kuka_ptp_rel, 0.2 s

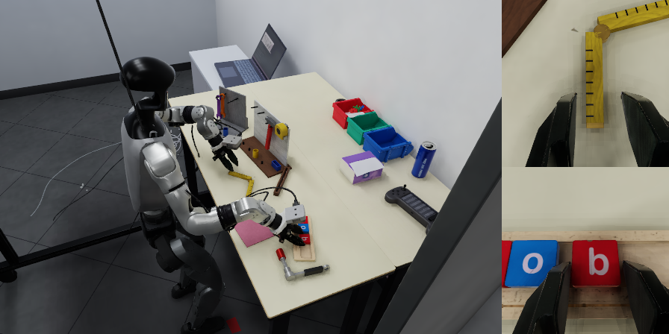R joints -22 -33 -15 6 44 54 -24, 349 -335 14, 70 -32 -64, -41 -91 0, 36. L joints -48 40 -35 -21 -96 74 43, 269 31 43, 39 -43 -81, -73 -68 1, 32. Camera -80 -961 913, 30 71 -64, 92 -39 0

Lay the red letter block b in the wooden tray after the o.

R: PTP_REL {A1 1.59, A2 -0.30, A3 -6.86, A4 1.91, A5 5.41, A6 -0.72, A7 6.95}
R: GRIP(35.6)
L: GRIP(32.0)
